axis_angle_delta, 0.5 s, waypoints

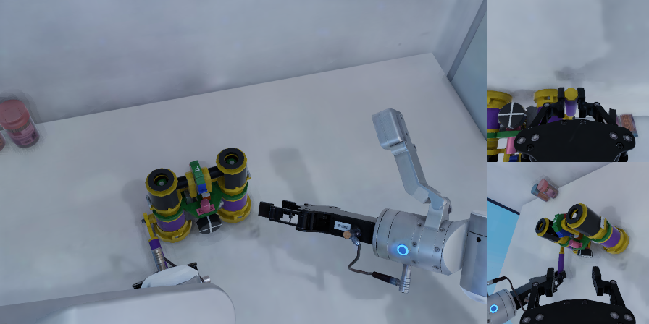R 488 -118 160, 59 69 -42, 27 -66 -70, 49. L 476 53 42, 50 10 -86, -16 99 3, 15. Camera 205 -3 744, 53 -12 -84, -21 -98 0

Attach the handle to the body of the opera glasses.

right position: 0.0 0.0 0.0; rotation: -0.87 -0.27 0.41 0.1; gripper: 5.0
left position: -0.2 0.0 -1.8; rotation: 0.20 -0.97 -0.13 4.4; gripper: 1.2
